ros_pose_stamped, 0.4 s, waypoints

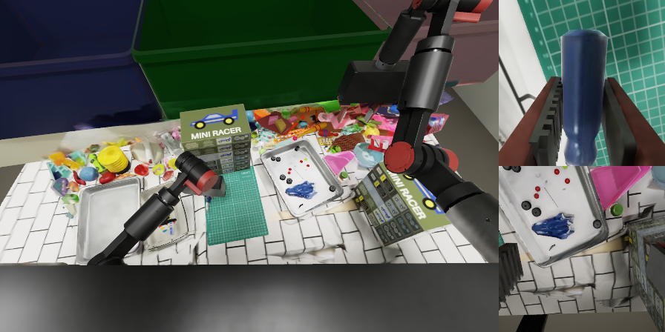R 549 -302 349, 0 0 -100, 0 -100 0, 70. L 442 141 59, 14 -4 -99, -11 -99 2, 18. Base. Head 0 58. Camera 109 -1 792, 53 -1 -85, -1 -100 0
right_pose: {position: {x: 0.5488, y: -0.3019, z: 0.3493}, orientation: {x: -1.000, y: -0.001, z: -0.002, w: 0.000}}
right_gripper: {position: 0.0700}
left_pose: {position: {x: 0.4423, y: 0.1413, z: 0.0595}, orientation: {x: 0.996, y: -0.056, z: 0.070, w: 0.015}}
left_gripper: {position: 0.0180}
base: {forward: 0.0000, left: 0.0000, turn_left: 0.000}
head: {pan: 0.000, tilt: 1.012}

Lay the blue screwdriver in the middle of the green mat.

right_pose: {position: {x: 0.5490, y: -0.3020, z: 0.3495}, orientation: {x: -1.000, y: -0.001, z: -0.002, w: 0.000}}
left_pose: {position: {x: 0.4491, y: 0.0652, z: 0.0396}, orientation: {x: 0.992, y: -0.098, z: 0.081, w: 0.013}}
left_gripper: {position: 0.0123}
base: {forward: 0.0000, left: 0.0001, turn_left: 0.000}
head: {pan: 0.000, tilt: 1.009}
